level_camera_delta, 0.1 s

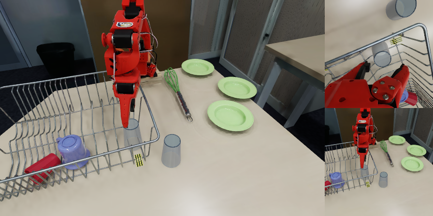R -68 286 308, 1 100 -8, -6 -8 -100, 49. Camera 382, 1 66 75, 100 -1 0

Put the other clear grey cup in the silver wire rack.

R520475501494504499500
